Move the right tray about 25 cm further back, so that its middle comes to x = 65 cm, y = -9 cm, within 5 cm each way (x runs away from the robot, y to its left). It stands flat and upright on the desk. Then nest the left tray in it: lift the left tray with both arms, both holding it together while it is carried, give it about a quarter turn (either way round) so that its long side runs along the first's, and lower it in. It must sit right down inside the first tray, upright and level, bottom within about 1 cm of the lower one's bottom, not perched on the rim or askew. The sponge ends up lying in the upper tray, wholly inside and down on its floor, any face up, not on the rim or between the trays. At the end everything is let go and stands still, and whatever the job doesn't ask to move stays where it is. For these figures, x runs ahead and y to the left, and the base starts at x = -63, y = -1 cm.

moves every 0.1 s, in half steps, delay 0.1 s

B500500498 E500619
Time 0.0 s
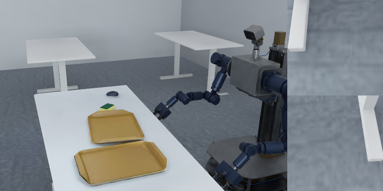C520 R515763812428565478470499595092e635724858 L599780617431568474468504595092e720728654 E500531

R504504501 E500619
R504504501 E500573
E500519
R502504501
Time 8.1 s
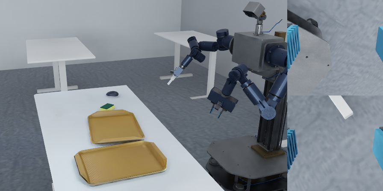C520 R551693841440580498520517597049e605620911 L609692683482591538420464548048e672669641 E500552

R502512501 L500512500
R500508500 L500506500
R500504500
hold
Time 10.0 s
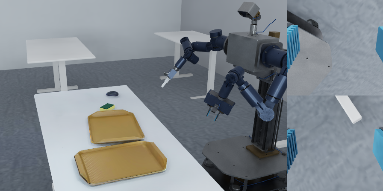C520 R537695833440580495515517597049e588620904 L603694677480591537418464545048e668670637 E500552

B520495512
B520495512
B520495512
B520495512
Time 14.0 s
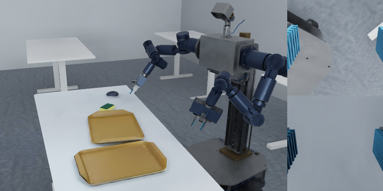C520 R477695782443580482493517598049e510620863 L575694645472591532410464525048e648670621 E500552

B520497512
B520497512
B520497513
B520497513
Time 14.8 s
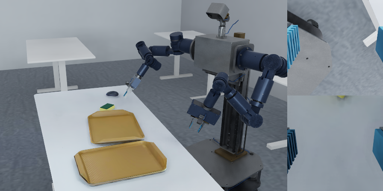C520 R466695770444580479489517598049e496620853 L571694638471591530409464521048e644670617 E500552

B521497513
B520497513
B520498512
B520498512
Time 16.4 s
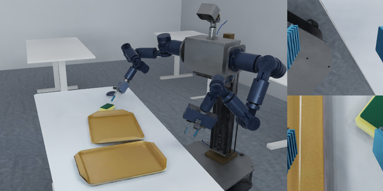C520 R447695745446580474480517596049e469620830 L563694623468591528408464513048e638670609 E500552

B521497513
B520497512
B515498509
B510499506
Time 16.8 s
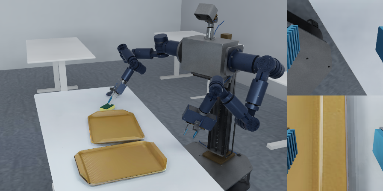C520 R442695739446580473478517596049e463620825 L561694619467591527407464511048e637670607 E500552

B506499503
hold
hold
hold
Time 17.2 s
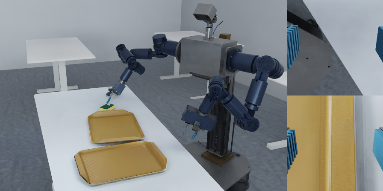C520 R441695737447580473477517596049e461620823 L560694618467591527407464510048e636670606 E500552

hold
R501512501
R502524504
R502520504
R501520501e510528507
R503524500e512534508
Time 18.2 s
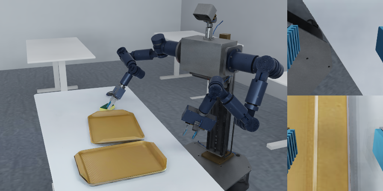C520 R440703738446580473478517596049e462627824 L560694618467591527407464510048e636670606 E500552

R503516497e513530507
R504518498
R500510500
R500508500
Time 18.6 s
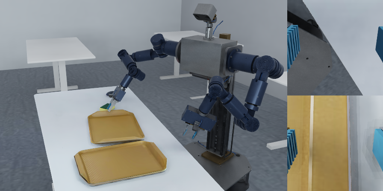C520 R441706737446580473477517596049e464631824 L560694618467591527407464510048e636670606 E500552

R500510500
R501510499e507514504
R501506499e507514504
R501504499499500501460
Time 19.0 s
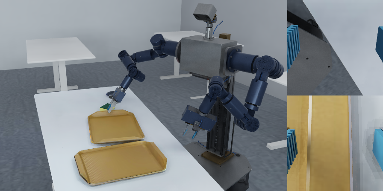C520 R441709737447580473477517596049e464632824 L560694618467591527407464510048e636670606 E500552

R500500500499500501460
R500500500500500500471
R500500500500500500474
R500500500500500500474
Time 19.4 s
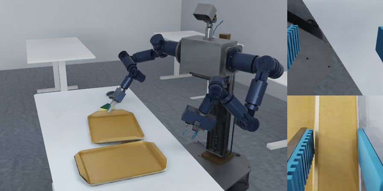C520 R441708737446579472477518596027e465633824 L560694618467591527407464510048e636670606 E500552

R500500500500500500474
R500488500
R500478500
R500478500
R500478500
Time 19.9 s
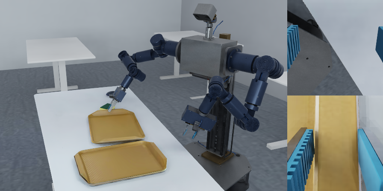C520 R442707737447580472477518596027e465633824 L560694618467591527407464510048e636670606 E500552

R500486500
R500496500
hold
hold
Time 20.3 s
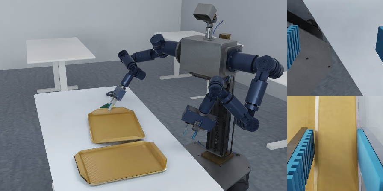C520 R442704737447580472477518596027e464632824 L560694618467591527407464510048e636670606 E500552

R487498496 L497500509
R476498494 L495502517503498500500
R473498494500498500490 L495502520
R480498495 L496500516
R480498495 L495500514
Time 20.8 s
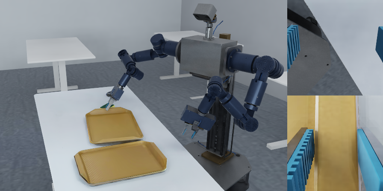C520 R437704735447580472476518595027e464631824 L559694621467590527407464509048e635671608 E500552

R476498494 L495502517503500500500
R473498494500498500490e504506504 L495502517
R473500494e506508505 L495502517504498498500
R476502494500498497490 L493502519
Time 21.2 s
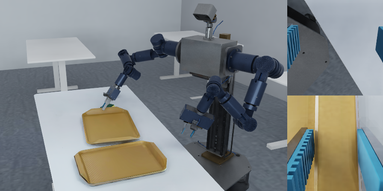C520 R431703735446580472475517595027e464630824 L558695625467590529407464508048e634671610 E500552

R474500492 L493500519504500501500
R480498495 L496500513
R481498496500498500490 L496502513503498500500
R476498494 L495502517504498498500
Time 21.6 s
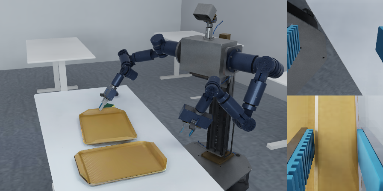C520 R426704733448580471474517595027e464630824 L557695628467589531407463507048e633672612 E500552

R473500494499498501490 L495502517
R473500494e503508500 L495500517504500498500
R473498494500498500490e503510497 L495500517
R474500495 L495502517503498500500
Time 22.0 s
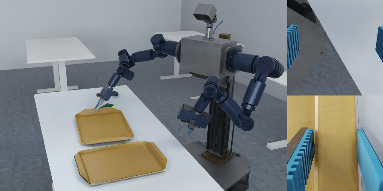C520 R420703732447580470472517594027e464630824 L556695632468589533407464505048e632672613 E500552

R476500494500498500490 L493502519506498500500
R483500495 L496500513
R483500495 L498500511
R476500494500498500490 L495502514503498500500
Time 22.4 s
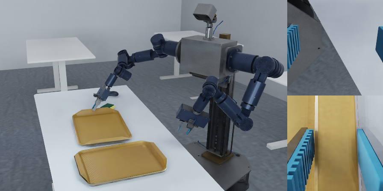C520 R416703731448580469471517594027e464630823 L555696635468588535407464503048e632673615 E500552

R473498494 L495502517506498500500
R474498492500498500490e501510496 L495502517
R474498492500496500490e503514494 L493502519504500498500
R476502494 L493500519
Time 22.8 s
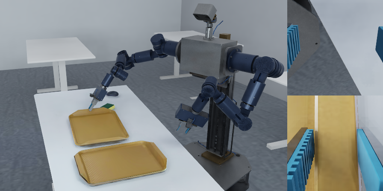C520 R410703729448580468469517594027e463631822 L554696638467587537407464502048e631673617 E500552

R476500494 L496500519503498500500
R483498495 L498500511
R483500495499498499490 L498502511503500500500
R477502492 L496502516506500500500
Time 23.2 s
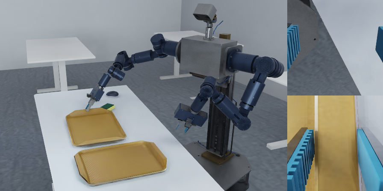C520 R405703729449580468468517593027e463632820 L553696642467586539406465500048e630674619 E500552

R474504492500498500490e500512489 L495500517
R474504492e502516489 L493500519504498498500
R476504494500498500490 L493502519
R476504494 L495502517503498500500
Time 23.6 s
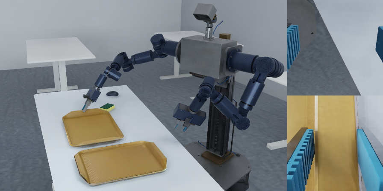C520 R400704727450580467466517593027e462633818 L552697646468585542406465498048e630674621 E500552

R474504492500498500490 L495502517506500500500
R484500493 L496500510
R484502496499498499490 L496500510
R476504494e501514487 L496500516503498500500
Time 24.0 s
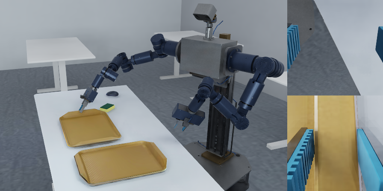C520 R395704726450580466465517592027e461634815 L551697648468584544406465497048e629675623 E500552

R474504492500498500490e501516482 L495502517504498498500
R478506491 L493502519504498498500
R476504491500498500490 L493500519
R474504492 L495500517504500498500
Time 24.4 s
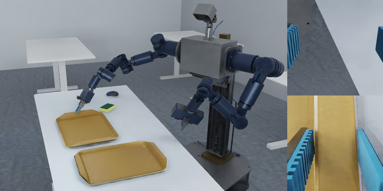C520 R389705724451580465464518591027e461635812 L549697652468583545406466495048e629675625 E500552

R484502496 L498500511
R484502493500498500490 L498500511
R477504492e502514480 L495502517503498500500
R474504492500498500490e502516477 L493502519
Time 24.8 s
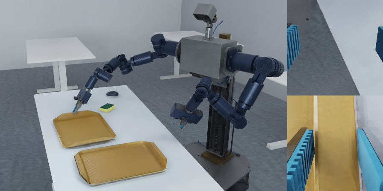C520 R385706723451580464462517591027e460636809 L548698655468582547406467494048e628675627 E500552

R477506492 L495502517503500500500
R483502495 L496500513
R481500493 L496500513
R476502494500498500490 L493502519503500500500
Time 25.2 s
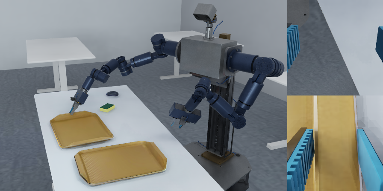C520 R380707722452580464462517591027e460637804 L547698659468581548406467493048e628675628 E500552

R479500494 L495502517
R490500496499500499516e502512489 L499500507
R499500499499500499516e506512497
R503502500500500500510
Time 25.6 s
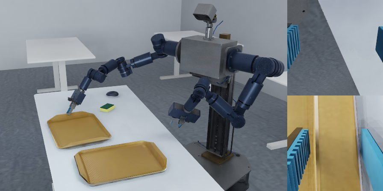C520 R376707721452580463461518590038e460638801 L546698661468581549406467493048e627676630 E500552

hold
hold
hold
R499482501500500500504 L500490500
R499466504 L500480500
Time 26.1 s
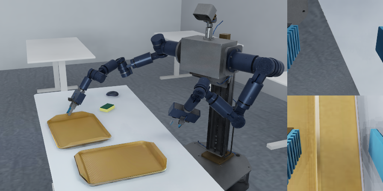C520 R377707721452580464461518590045e460638801 L547698661468581549406467493048e627675630 E500552

R497454506 L500474500
R497448506 L499470499
R497452506 L499472499
R497458506e500500503 L500474500
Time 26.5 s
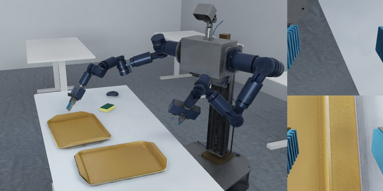C520 R377697721452580464460517590047e459635803 L546693661468581549406467493048e625674629 E500552

R499476504e503508500 L500484500
R499494504 L500496500
hold
hold
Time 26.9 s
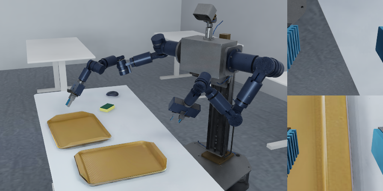C520 R376693723452580464461518590047e459635803 L546690661468581549406467493048e623673629 E500552

hold
R501498499e500500500
R505498491497504497500e501502496
R511498483491510492500e501504490
R515496476488514489500e501506487
R519494468485518486500e501510482
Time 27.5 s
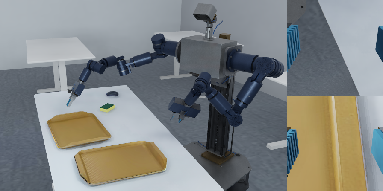C520 R378692720453580463466523591047e459636802 L546690661468581549406467493048e623673629 E500552

R526494461483522484500e504512479
R531494458481524479500e504514476
R535494454478526477500e505514472
R540496449478530474500e505516469
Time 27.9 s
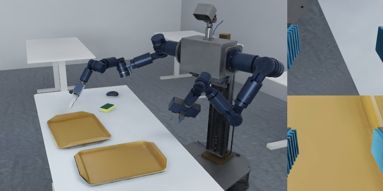C520 R383691712458581459488540591047e460639797 L546690661468581549406467493048e623673629 E500552

R544496451478532471500e506516464
R549496448478534468500e509518464
R552496448478534465500e509518462
R555496447478536462500e512520461
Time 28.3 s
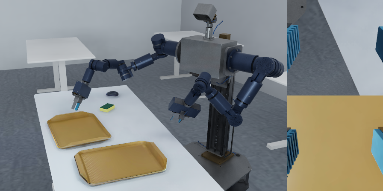C520 R393690701466582454522554581047e461643790 L546690661468581549406467493048e623673629 E500552

R558498450479538461500e513518460
R564500450482536461500e516518460
R562500454485536458500e516518460
R564500456485536458500e517518458
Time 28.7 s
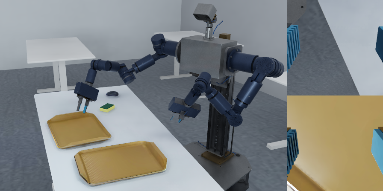C520 R406690690478584450560552560047e464647781 L546690661468581549406467493048e623673629 E500552

R564502461489534459500e519518463
R563504463492532459500e519516463
R563502463492532459500e519516465
R559502470495530462500e520516470
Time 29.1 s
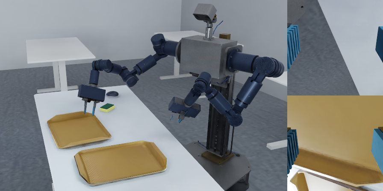C520 R420691682491584447588533536047e468651773 L546690661468581549406467493048e623673629 E500552

R556502476496526466500e520514473
R552502477496524469500e519512477
R546502480499520472500e515510478
R539502485501516476500e514506480
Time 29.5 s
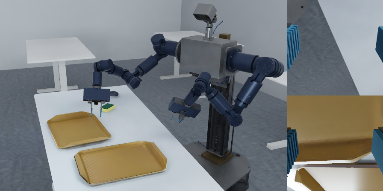C520 R431692677502583445598509516047e472654767 L546690661468581549406467493048e623673629 E500552

R531500488499514480500e511506486
R522500491500510486500e510504490
R513500495501506493500e505502494
R504500498e501500499
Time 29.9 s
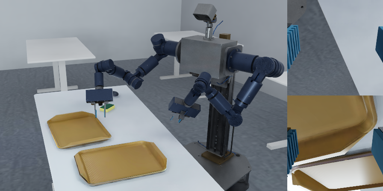C520 R437692674507583444600496507047e474655764 L546690661468581549406467493048e623673629 E500552

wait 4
B506500504
B511500507
B516500510
B519500512
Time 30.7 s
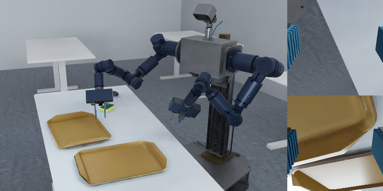C520 R437692673508583444600495506047e473655763 L546690660468581549406467492048e623673629 E500552

B521499512
B521499513
B521499513
B521499513
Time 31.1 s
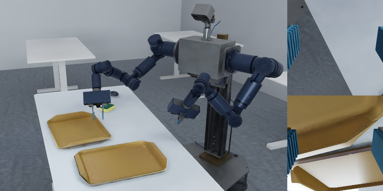C520 R435692666509583445599495509047e469655757 L544690656466581548406467490048e622673626 E500552

B521499513
B521499513
B521499513
B521499513
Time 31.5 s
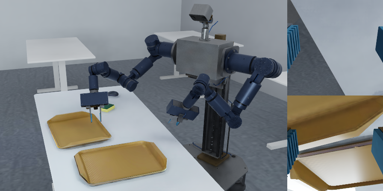C520 R432692658510583445599495511047e464655750 L542690651465581547406467488048e620673623 E500552

B520499513
B520499512
B520499513
B521499513
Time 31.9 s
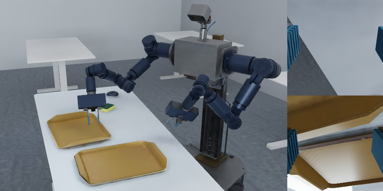C520 R430692651512583445599495513047e460655743 L540690646464581547407467486048e619673620 E500552

B521499513
B521499513
B521499513
B521499513
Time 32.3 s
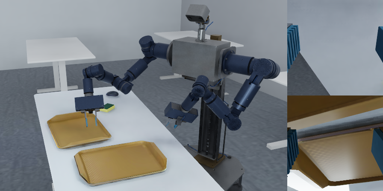C520 R428692643513583445599495516047e456655737 L538690641463581546407467484048e618673617 E500552

B521499513
B521499513
B521499513
B520499513
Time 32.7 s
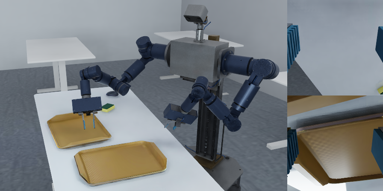C520 R427692636514583446598495518047e452655730 L536690636462581545407467482048e616673614 E500552

B520499513
B520499513
B521499513
B521499513
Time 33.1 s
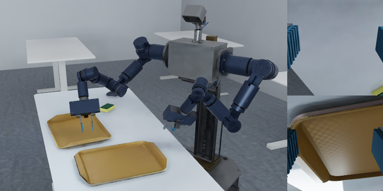C520 R425692628516583446598495520047e448655723 L535690631461581544408467479048e615673611 E500552

B521499513
B521499513
B521499513
B521499513
